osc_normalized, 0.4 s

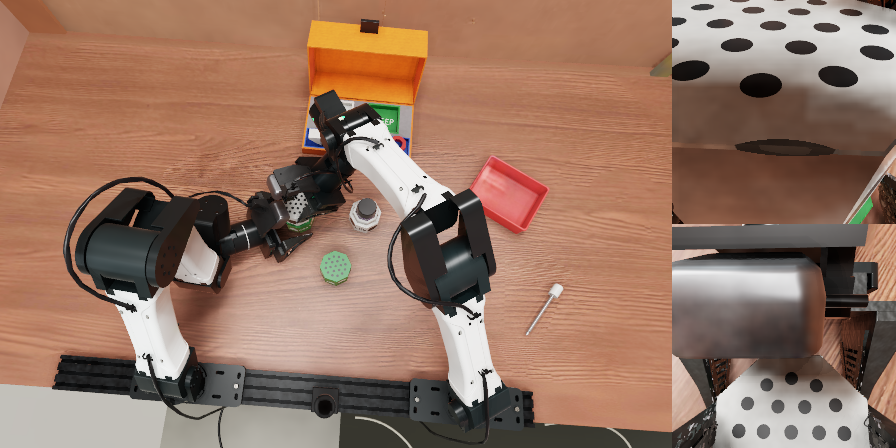R 334 83 72, -32 56 -76, 87 49 0, 56. L 328 86 15, 48 -82 -30, -86 -50 0, 89. Camera 56 -8 814, 32 2 -95, 7 -100 1

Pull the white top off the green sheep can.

[0.000, 0.000, 0.000, 0.000, 0.000, 0.000, -0.04, -0.109, 0.186, 0.170, 0.014, 0.023, 0.030, -0.90]
